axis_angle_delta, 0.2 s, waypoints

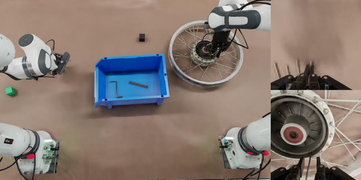R 453 -443 105, -40 -7 -91, 18 -98 0, 26. L 426 449 15, 6 -3 -100, -94 35 -6, 2. Camera -81 4 1065, 33 1 -94, -1 -100 -1

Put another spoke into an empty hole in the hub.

right position: 0.1 0.0 0.2; rotation: -0.20 0.98 0.09 0.5
left position: -0.4 -0.6 0.3; rotation: 0.99 0.14 0.04 0.5; gripper: 0.0
